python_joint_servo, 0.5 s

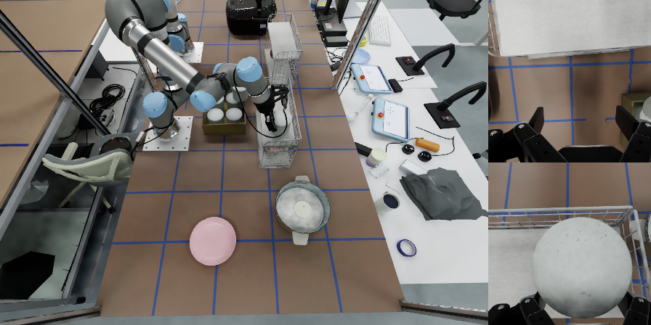R joints 56 -91 112 -130 -76 -32, 559 -512 257, 37 1 -93, 1 -100 -1, 80. L joints -91 -91 -89 -86 90 0, 518 233 353, 4 0 -100, -3 -100 0, 87. Camera 427 -1134 1008, 0 49 -87, 100 -1 -1
right.servo_j([0.985, -1.580, 1.950, -2.268, -1.334, -0.559])
right.gripper.move(0.080)
left.servo_j([-1.588, -1.592, -1.550, -1.505, 1.574, 0.000])
left.gripper.move(0.087)

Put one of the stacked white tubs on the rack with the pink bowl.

right.servo_j([0.984, -1.576, 1.968, -2.291, -1.333, -0.560])
right.gripper.move(0.040)
